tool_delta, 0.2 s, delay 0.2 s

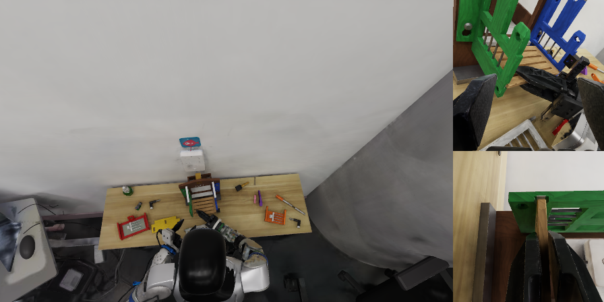R -106 1132 225, -81 1 58, -1 -100 0, 6. L -143 1071 158, 52 21 83, 83 -37 -43, 63. Camera 1205, 2 90 43, 100 -2 0

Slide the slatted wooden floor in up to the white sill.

R493500507500500500494 L500500500500500500501
